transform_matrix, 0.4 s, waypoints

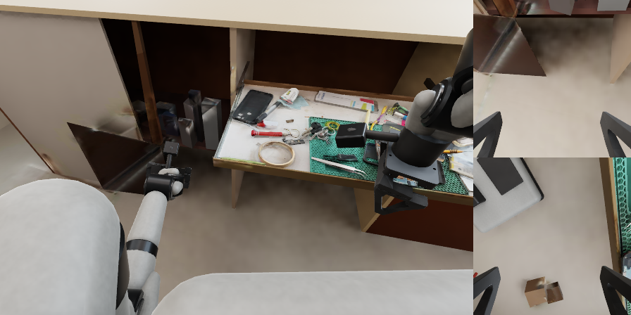R 310 -209 85, 0 1 -100, 88 -48 0, 89. L 598 273 -195, 75 13 -65, -1 -98 -21, 89. Base. Camera 63 60 419, 70 -2 -71, -2 -100 1
right matrix: 0.484 0.875 -0.001 0.310 0.875 -0.484 0.008 -0.209 0.007 -0.004 -1.000 0.085; gripper: 0.089
left matrix: 0.658 -0.015 0.753 0.598 -0.166 -0.978 0.126 0.273 0.735 -0.208 -0.646 -0.195; gripper: 0.089
base: 0.000 0.000 0.000

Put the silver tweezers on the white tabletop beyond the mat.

right matrix: 0.483 0.876 -0.001 0.310 0.876 -0.483 0.010 -0.209 0.008 -0.005 -1.000 0.085
left matrix: 0.657 -0.015 0.754 0.598 -0.167 -0.978 0.126 0.273 0.735 -0.209 -0.644 -0.195
base: 0.019 0.003 0.009
